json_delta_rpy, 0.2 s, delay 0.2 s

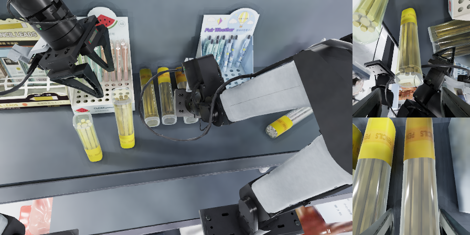R 324 -149 19, 67 7 -74, 1 -100 -9, 48. L 239 44 214, -15 -42 -89, 95 -32 -1, 63. Camera -85 -10 546, 55 -16 -82, -17 -98 8

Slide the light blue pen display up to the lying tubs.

{"right": {"position": {"x": -7.8, "y": -1.3, "z": 25.1}, "rotation": {"roll": -0.1, "pitch": 0.0, "yaw": 0.0}, "grip": 0.48}}
